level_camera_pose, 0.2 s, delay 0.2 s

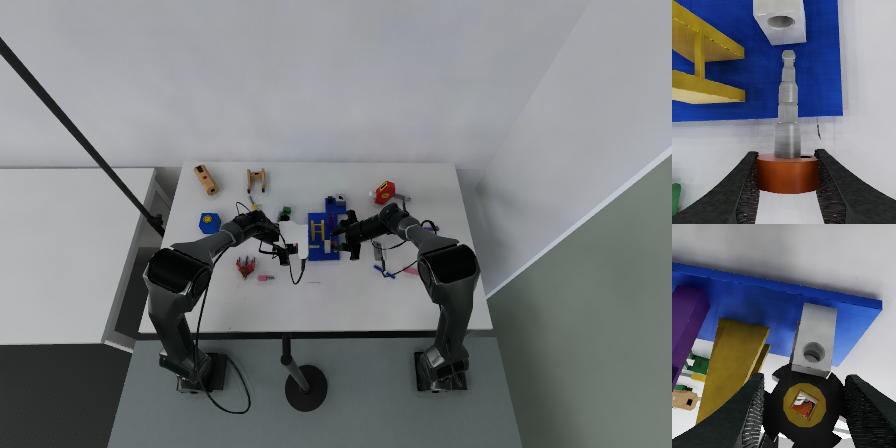R 14 911 466, -65 75 9, 7 18 -98, 47. L -106 933 459, 41 90 18, 4 18 -98, 34. Camera 980, 1 87 50, 100 -1 0
R503728366435575509507518402047 L474733365541590518504518402034

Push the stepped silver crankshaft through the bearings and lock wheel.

R504732366435575514506523403001 L474733365541590518504518402000
